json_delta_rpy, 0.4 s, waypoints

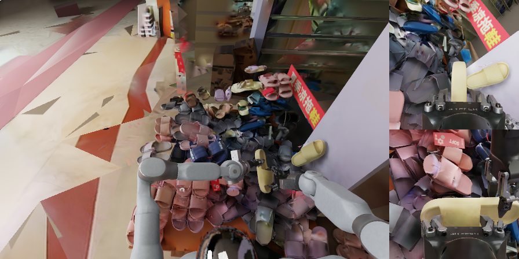R 474 -313 352, 55 28 -79, 80 7 59, 78. L 561 -284 383, 56 -68 -47, -30 -69 66, 51. Camera -59 70 1263, 69 2 -72, 5 -100 1

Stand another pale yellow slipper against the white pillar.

{"right": {"position": {"x": 0.1, "y": 0.3, "z": 0.2}, "grip": 0.36}, "left": {"position": {"x": -29.7, "y": 40.5, "z": 25.2}, "rotation": {"roll": 0.1, "pitch": 0.2, "yaw": 0.2}, "grip": 0.55}}
